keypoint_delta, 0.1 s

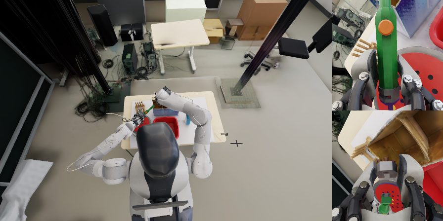R -70 1075 690, -20 88 43, 74 42 -52, 32. L -204 1114 570, 44 44 78, 64 45 -62, 28. Camera 1294, 0 87 49, 100 0 0

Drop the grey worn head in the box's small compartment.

R493527512532519478488490513 L500500500482487517518513483
